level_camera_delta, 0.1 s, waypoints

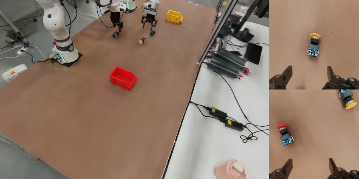R -103 719 1187, 8 99 10, 66 3 -75, 77. L 164 763 1280, -19 92 -34, -93 -5 38, 74. Camera 865, 5 80 60, 100 -6 0

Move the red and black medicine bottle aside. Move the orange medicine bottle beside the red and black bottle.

R490520530500493499501 L480525475495507498497
